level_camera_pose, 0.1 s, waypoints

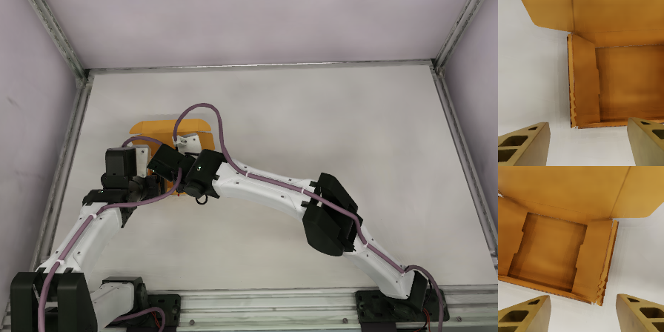R -159 837 445, -18 81 55, 96 3 28, 44. L -280 857 435, 1 80 60, 100 -2 1, 53. Camera 943, -2 87 48, 100 3 0
R460709361482581555596503528044 L430714359501580560600498501053

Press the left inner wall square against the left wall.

R462711363495578562600500508045 L429714362498578562600499504047
